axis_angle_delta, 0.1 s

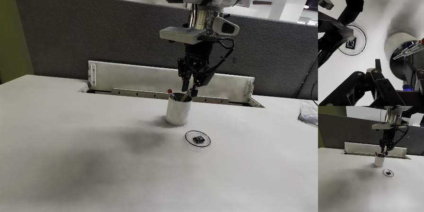R 566 88 138, 0 1 -100, 86 50 0, 40. Camera 100 223 311, 89 -8 -45, -4 -99 11

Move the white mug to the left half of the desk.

position: 0.2 -0.1 -0.1; rotation: -0.96 -0.23 0.13 0.3; gripper: 4.0
